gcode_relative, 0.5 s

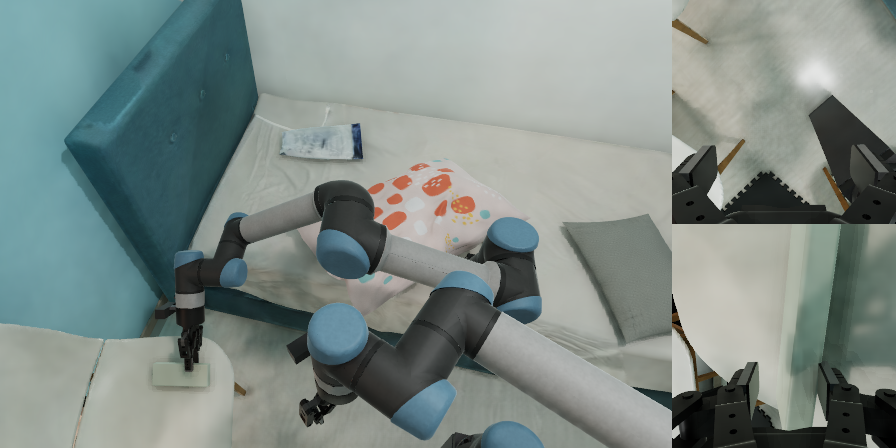R 762 137 479, -18 74 -65, 14 -63 -76, 38. L 321 255 866, -3 1 -100, -68 -74 1, 85. Camera 275 479 1679, 14 -59 -80, -97 -23 0

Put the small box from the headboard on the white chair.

T1 G91 G1 X4.8 Y-22.0 Z11.3 A0.0 B0.0 C0.0 S47.2
